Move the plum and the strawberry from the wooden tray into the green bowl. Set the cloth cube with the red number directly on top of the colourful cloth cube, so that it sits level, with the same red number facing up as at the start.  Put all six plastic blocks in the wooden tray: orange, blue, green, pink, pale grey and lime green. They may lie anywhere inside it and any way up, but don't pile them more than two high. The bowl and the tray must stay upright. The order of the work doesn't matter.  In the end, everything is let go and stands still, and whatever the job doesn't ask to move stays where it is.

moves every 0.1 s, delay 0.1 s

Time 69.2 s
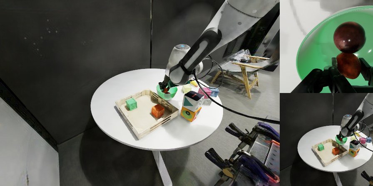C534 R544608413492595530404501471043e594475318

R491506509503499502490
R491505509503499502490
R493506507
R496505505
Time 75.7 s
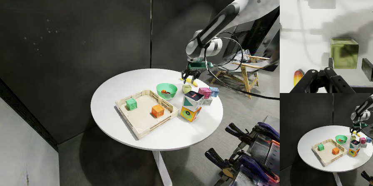C534 R590599422500600500400500503055e614469326

R500523500500500500523
R500526501500500500513
R499525504
R499522507
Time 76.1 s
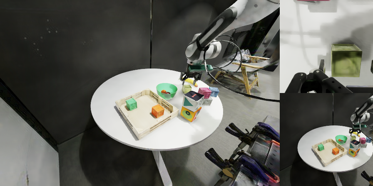C534 R590604420500600497400500503080e614471327

R498516508
R498514509503500500500
R498513509503500500500
R498513508503500500500
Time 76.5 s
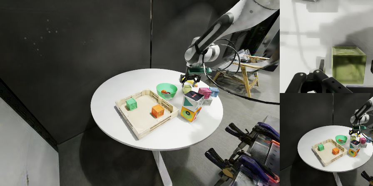C534 R590608420500600497400500503080e613473329

R498513508503500500500
R498513507503500500500
R498511507503500501500
R498508507503500501500
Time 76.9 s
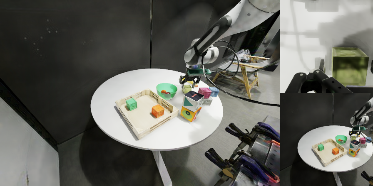C534 R590610420501600497400501503080e613475330

R498506507503500501500
R499504508503500500500
R499504507503500500500
R499504506
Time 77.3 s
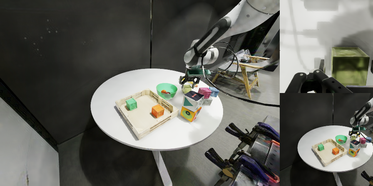C534 R590611421500600498400500503080e613476330

R499504503
R500503502
hold
hold
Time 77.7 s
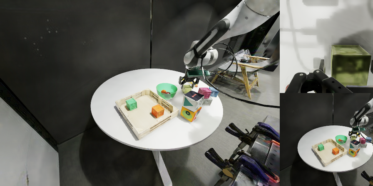C534 R590612422500600500400500503080e613477330

hold
hold
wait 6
R500498499500500500460
R500498499500500500460
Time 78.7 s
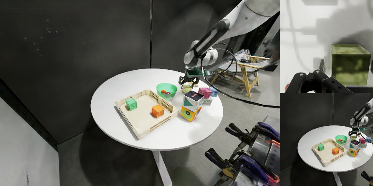C534 R590612422500600500400500503078e613477331

R500497499500500500460
R500497499500500500460
R500496499500500500460
R500496498500500500460
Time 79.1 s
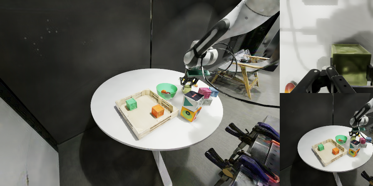C534 R590612423500600500400500503049e613477330

R500483498500500500460
R499469497500500500460
R493450493500499500490
R487435486499497499490
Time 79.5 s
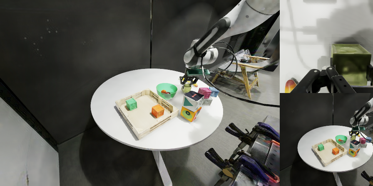C534 R589609424499600501400499503049e613475329

R477431475498495499490
R469434465498493498490
R468448460498492498490
R469461460498492497490
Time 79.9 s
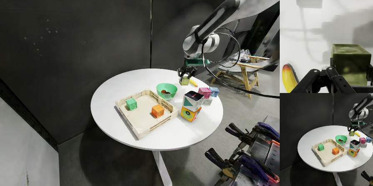C534 R579591421497600501400497497049e612466323

R473472462499493497490
R474479464499494497490
R473483465499494497490
R473483466499495497490
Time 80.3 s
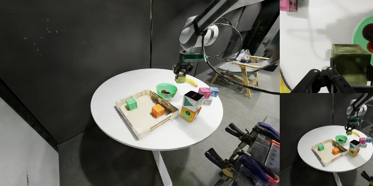C534 R567583413497600501401497488049e610460316

R471484466499495497490
R470485466499494497490
R470487467499494497490
R470489467500494497490
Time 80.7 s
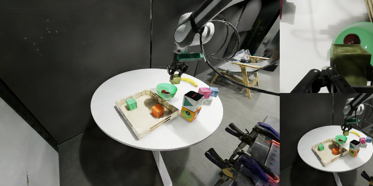C534 R555580405497600500402497481049e607458313

R470491468500495497490
R471492468500495497490
R470493469500495497490
R470494469500494496490
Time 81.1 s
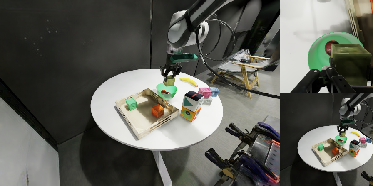C534 R543579397497600500403497474049e604457310

R470495471500494496490
R469496472500494497490
R467498474500495497490
R467499476501495497490
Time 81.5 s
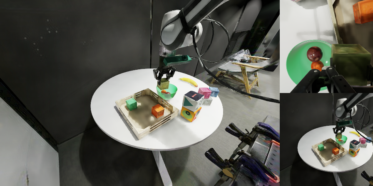C534 R532579387497600499406497467049e601457307

R466502478501495497490
R464506479501494497490
R464509480501494497490
R463512481501494497490
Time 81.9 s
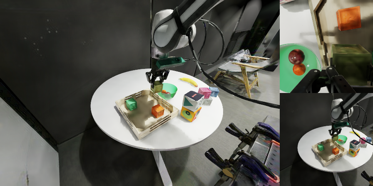C534 R520579379497600499408497460049e597458305

R463514482501495497490
R463515483501495497490
R463518484501495497490
R463520484501495497490
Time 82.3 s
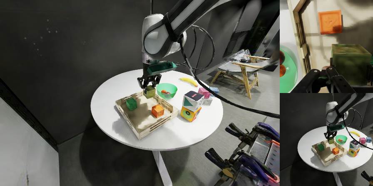C534 R509583371497600499411497454049e592462304

R464521485501495497490
R467527487501495497490
R469532488501496497490
R473533491501497497490
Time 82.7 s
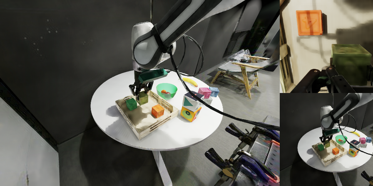C534 R498589364498600499415497448049e586468304

R480535496501499497490
R487533502
R492530505
R495525508503501499490
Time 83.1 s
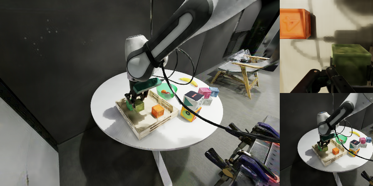C534 R493599360500600497416498446049e581475305

R495520508503501499490
R496516508503501500490
R496511507503501500490
R496510507503501500490
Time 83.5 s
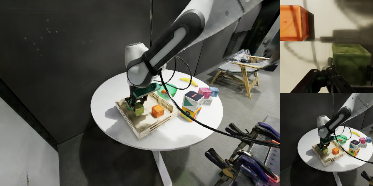C534 R493605361500600497416498445049e579479306

R497510507503501499490
R497510507503501499490
R497510506503501499490
R497510506503502500490
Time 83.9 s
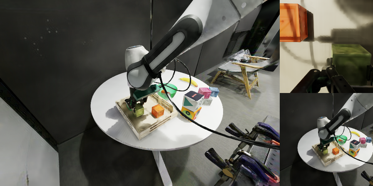C534 R493608361500600497416499445049e579481306

R497508506503502500490
R497505506503501500490
R497503506
R497502506
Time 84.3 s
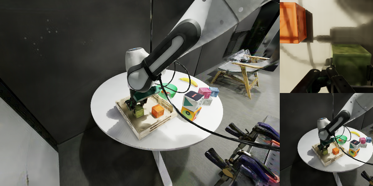C534 R493610361500600498416498445049e578482307

R497501506
R498502506
R498502505
R498502503
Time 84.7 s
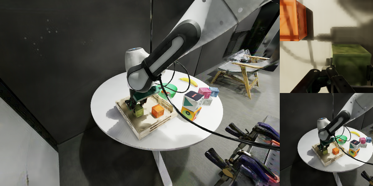C534 R493610362500600499416499445049e578482307

R499501501
hold
hold
hold
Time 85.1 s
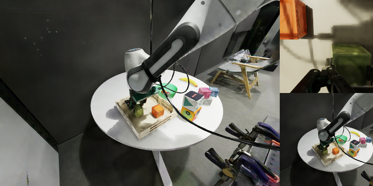C534 R492610363500600500416500446049e578483307

hold
R500499499499500500531
R501498499499500500531
R501498499499500500531
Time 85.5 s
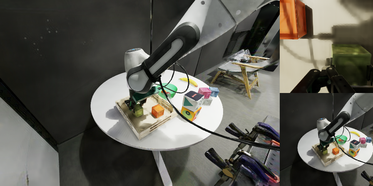C534 R492610363500600500416500446052e578483307

R501498499499500499523
R502485499499500499514
R502472499
R515456501499503499500
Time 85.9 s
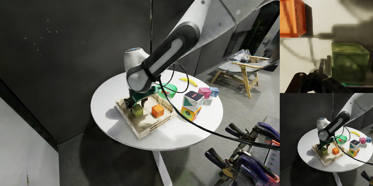C534 R491609363499600501416500446080e578482307

R528444502499505499500
R547442504499508499500
R564446504498509498500
R570457501497510498500
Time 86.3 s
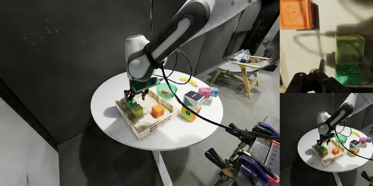C534 R494596367499600502414500450080e582475306

R569466498497510498500
R562474494496509499500
R558478493496508500500
R556480493497508501500
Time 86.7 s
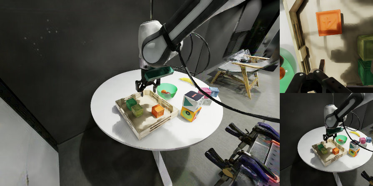C534 R511587371501600502410502457080e591463304

R553481495498508501500
R553482497498508502500
R553482497498509502500
R550483497498508503500
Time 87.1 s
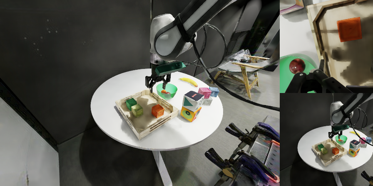C534 R525582373503600501407503464080e598456302

R551484498499508503500
R551484498499508503500
R550486497499508503500
R551486498499508503500
